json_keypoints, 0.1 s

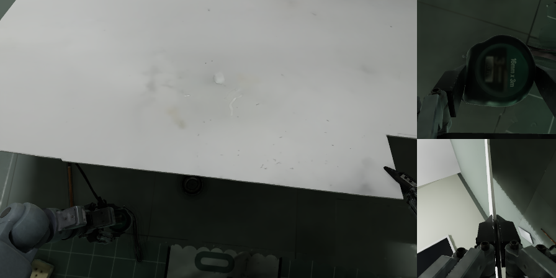R 264 -309 393, 76 56 -32, -44 9 -89, 4. L 249 272 62, 7 -50 -87, -99 -14 0, 63. Camera 138 49 1199, 26 -2 -96, -9 -100 0
{"right": {"points": [172.3, -375.7, 432.0, 269.2, -309.8, 403.6, 258.6, -307.6, 382.4]}, "left": {"points": [240.7, 331.8, 165.8, 208.2, 266.5, 61.9, 290.2, 277.9, 62.0]}}

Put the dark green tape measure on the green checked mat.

{"right": {"points": [172.1, -375.9, 431.7, 268.1, -309.8, 401.6, 259.2, -308.0, 383.8]}, "left": {"points": [194.8, 370.0, 166.6, 182.6, 307.6, 62.6, 224.0, 313.4, 62.7]}}
